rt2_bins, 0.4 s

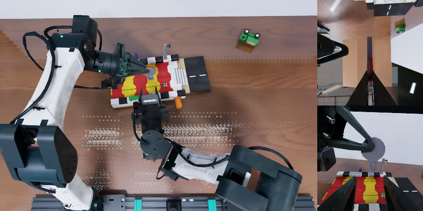R 324 73 198, 100 8 2, 8 -99 7, 40. L 372 82 241, 5 -90 -43, 100 5 0, 6. Camera 54 30 794, 35 2 -93, 0 -100 -2

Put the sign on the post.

0 128 128 128 128 128 128 142 128 128 128 128 128 128 255
